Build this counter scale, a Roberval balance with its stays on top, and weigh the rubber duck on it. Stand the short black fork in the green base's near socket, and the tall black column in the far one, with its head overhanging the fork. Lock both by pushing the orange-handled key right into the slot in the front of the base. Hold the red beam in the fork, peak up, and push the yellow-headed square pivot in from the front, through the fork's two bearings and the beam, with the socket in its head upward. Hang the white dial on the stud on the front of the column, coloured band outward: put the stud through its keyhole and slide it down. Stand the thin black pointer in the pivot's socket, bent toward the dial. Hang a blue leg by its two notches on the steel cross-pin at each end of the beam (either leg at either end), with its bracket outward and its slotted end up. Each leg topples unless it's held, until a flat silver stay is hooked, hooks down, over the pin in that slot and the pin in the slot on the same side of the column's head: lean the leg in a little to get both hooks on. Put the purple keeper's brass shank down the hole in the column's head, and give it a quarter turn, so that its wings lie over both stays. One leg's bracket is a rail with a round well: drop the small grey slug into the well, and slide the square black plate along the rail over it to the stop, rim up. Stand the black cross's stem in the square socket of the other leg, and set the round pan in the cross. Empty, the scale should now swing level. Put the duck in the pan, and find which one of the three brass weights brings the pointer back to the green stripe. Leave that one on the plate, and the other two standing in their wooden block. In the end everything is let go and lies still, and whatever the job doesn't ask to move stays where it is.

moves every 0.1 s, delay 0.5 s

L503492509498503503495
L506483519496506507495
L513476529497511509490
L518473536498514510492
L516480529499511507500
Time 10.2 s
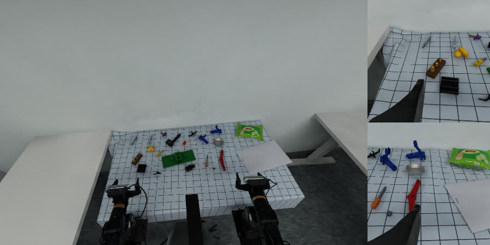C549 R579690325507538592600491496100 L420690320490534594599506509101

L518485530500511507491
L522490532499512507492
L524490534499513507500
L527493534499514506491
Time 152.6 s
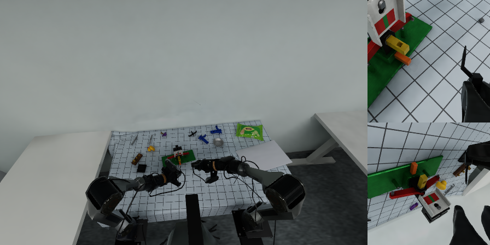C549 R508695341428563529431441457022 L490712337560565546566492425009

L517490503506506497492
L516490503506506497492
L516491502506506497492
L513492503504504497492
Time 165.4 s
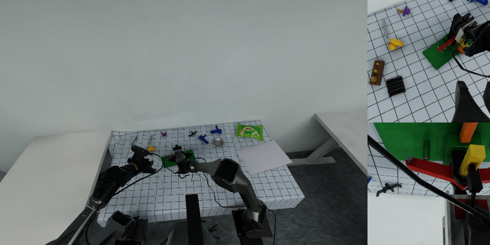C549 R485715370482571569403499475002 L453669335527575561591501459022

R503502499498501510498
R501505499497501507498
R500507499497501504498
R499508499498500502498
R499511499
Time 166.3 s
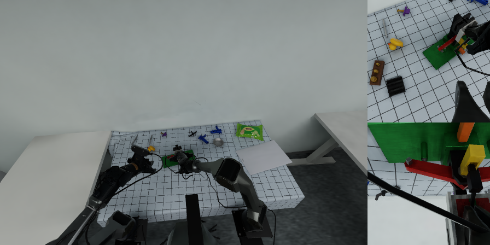C549 R485715370477569568403492476002 L453669335527575561591501459022

R502519495496500500498
R502519495496500500498
R502519495496500500498
R502519495495500500498
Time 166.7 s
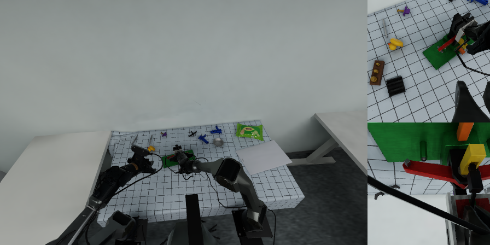C549 R485715370476568569403491476002 L453669335527575561591501459022

R502519495495500499498
R502519495495500499498
R503518495495500499498
R502518495495500500498
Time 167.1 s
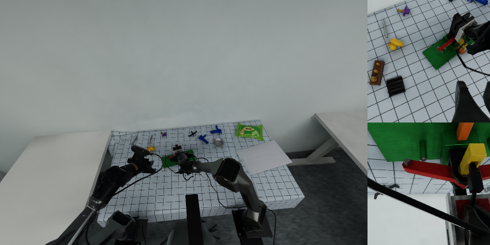C549 R485715370476567570403491475002 L453669335527575561591501459022

R502511496497500500498
R503509497
R503508497
R502508497
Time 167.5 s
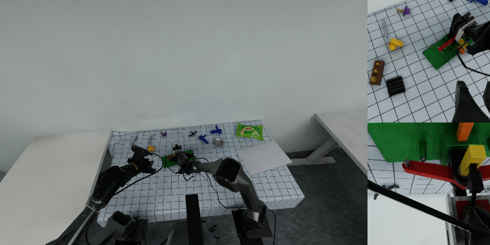C549 R485717370476569569404491475002 L453669335527575561591501459022

R501505498499500500514 L493508510499501500500
R500502499500500500513 L486516520498502501500
R501496493500500500509 L482521527497503501500
R500484488 L482526530497504500500
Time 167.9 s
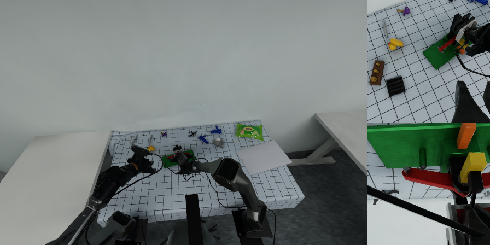C549 R485717370476569568404490475002 L453669335527575561591501459022

R499478486 L485524526497503500500
R500477485 L484524526498502500500
R501478485 L482526528498501499500
R502480485502500501500 L480525530498501499500
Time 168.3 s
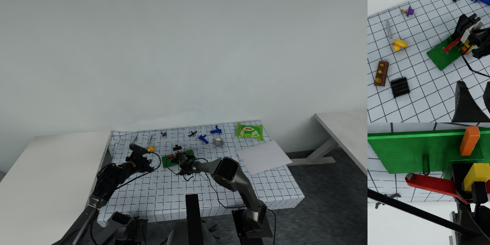C549 R487720369477570567403491476014 L448671339526576560591501458022

R504483487501503502500 L479526531
R506486490500505503500 L479524532
R508488492500506503500 L478523533500500499500
R512490494499509505500 L478522534
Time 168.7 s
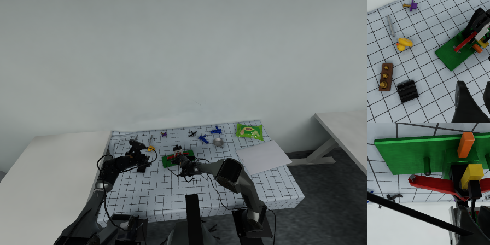C549 R488716365477571567403490477014 L441680349528579555589500455022

R514491495498511506500 L478522534
R516491496497512507500 L477523534
R518492497497513507500 L477523533
R521492498497515507500 L477523533
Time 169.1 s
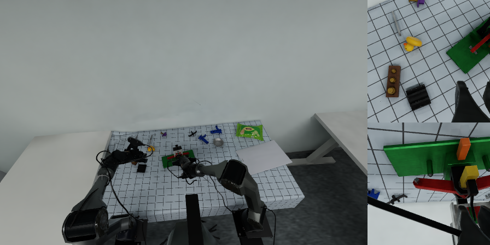C549 R491715362479572566403489481014 L435688358529580553589498454022

R522493499497516508500 L477523532501498499500
R522493498497516508500 L477524532501497498500
R522493497497516508500 L477524532501497498500
R522493497497516508500 L476524532501496499500
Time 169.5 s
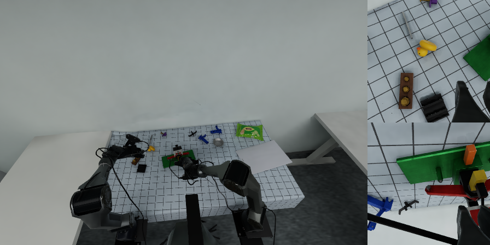C549 R496715360482574564402483492014 L428696368530580553589498454022

R521494497497516508500 L476524532502496499500
R520494497497516507500 L476523532502496500500
R520495496497516507500 L476524532502496500500
R519495496497516507500 L476524532501495500500
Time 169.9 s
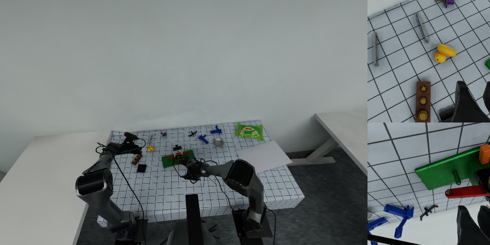C549 R503716359488577562403477510014 L420704378530579553589497455022

R518496496497516508500 L476524531501495499500
R517496496497516507500 L476524531502495499500
R516496496497516507500 L476524531502495500500
R515496495497516507500 L476524531502494500500
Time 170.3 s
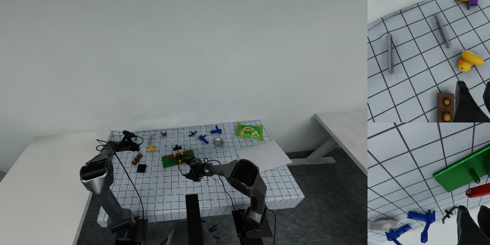C549 R509717358493580559408472527014 L413712389528578555590498457022

R516496495497516507500 L475524531501494501500
R516497495498516507500 L475524530501493500500
R515497495498516507500 L475524530501493500500
R514497495498516507500 L475525529501493501500
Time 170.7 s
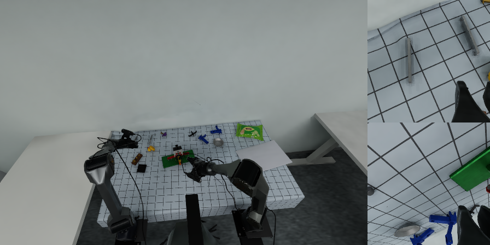C549 R516718357498583555417468546014 L404721400525577558592499461022

R516497493497518508500 L482517519500495501500
R518498491496521509500 L489510508500496500500
R518499490496523509500 L495503501
R517499490496523510500 L496501500
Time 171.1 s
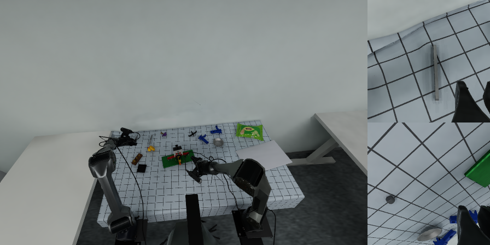C549 R520720355501586552427465559014 L398728410522577560594501466022

R515500491496524509500 L497501500
R514500491496524509500 L497501500
R512500491496524509500 L497501500
R512500490496524509500 L498501500
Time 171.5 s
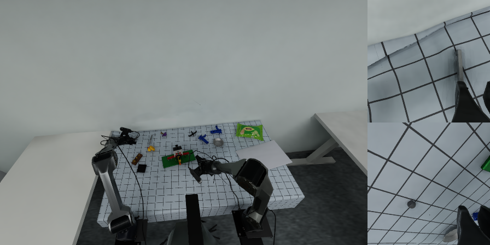C549 R526721353505589546444464575014 L394732414519577561595502468022

R512499490496524509500
R511499490496524509500
R510500490496524508500
R509500490497524508500
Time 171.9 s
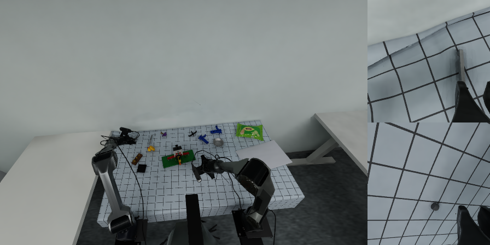C549 R531723350508592539469465588014 L393732414518577562595502469022

R508499491497524508500
R507499491497524508500
R505499492496524508500
R504499492496524508500
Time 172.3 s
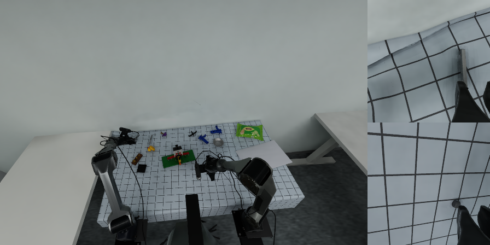C549 R535725347509595531496469595014 L393732414518577562595502470022

R503499493496524508500
R502500493496524507500
R502500493496524507500
R501500493496524507500
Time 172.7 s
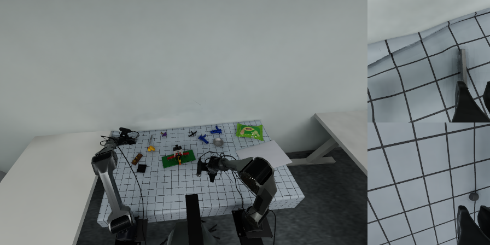C549 R538726344509597524523475594014 L393732414518577562595501470022

R501501494496525507500
R500501494495525507500
R500501494495524507500
R499501494495524507500
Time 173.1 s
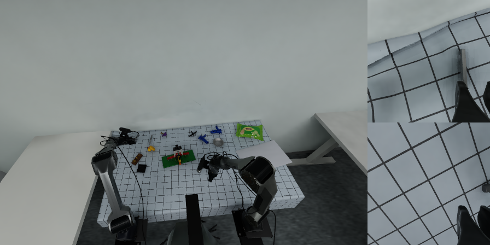C549 R540727343506598517549482585014 L393732414518577562595501470022

R498501496495524506500
R498501496495524506500
R497500498495524506507
R495499501496524507507
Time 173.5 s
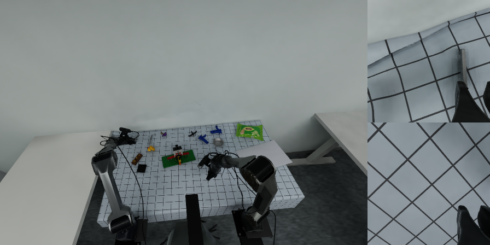C549 R540728341502599511571491569014 L393732414518577562595501470022

R496498501497516505500
R496497502499508503500
R496496503500503501500
R497496503
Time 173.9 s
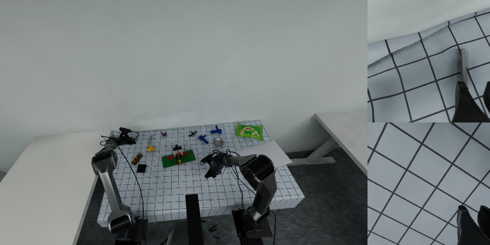C549 R540730340498600505588499548017 L393732414518577562595501470022

R497496503
R497496502
R498496502
R498497501
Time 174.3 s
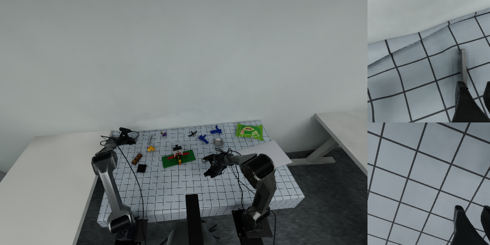C549 R540730339495600503594503535021 L393732414518577562595501470022

R498498501
R498498501
R499498501
hold
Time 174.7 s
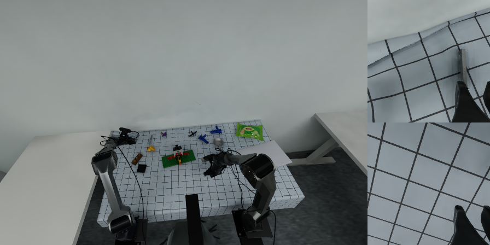C549 R540730340495600502594503534021 L393732414518577562595501470022

hold
hold
R499501501499507502505
R497501502497515505505
R496502504496521506508
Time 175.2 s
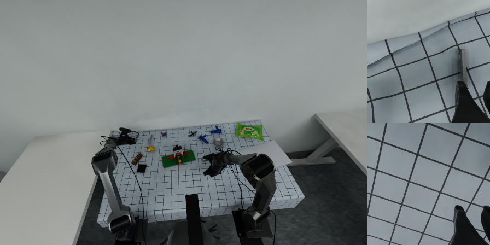C549 R539729340495600503594504534021 L393732414518577562595501470022

R496503505495524507506
R497504505495525507505
R497504504494525507500
R497504506494525507500
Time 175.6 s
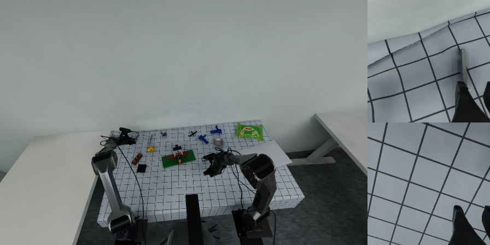C549 R539729340493600502596506527026 L393732414518577562595501470022

R497504507494525507500
R497504508494525507500
R497504509493526507500
R497504511493526507500
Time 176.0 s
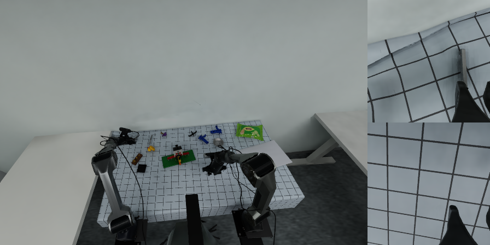C549 R537729341487599501599513504032 L393732414518577562595501470022

R497504513493525507500
R497504514494525507500
R497504514494525507500
R498504515493525508500
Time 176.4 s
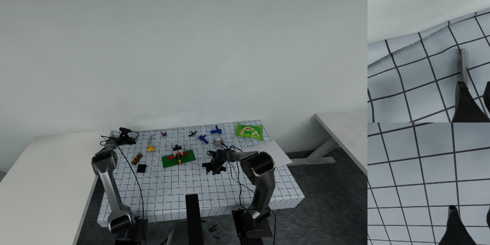C549 R536730344480598500595520478032 L393732414518577562595501470022

R499503517493525508500
R499503517493525508500
R499503517493525508500
R500503518493525508500
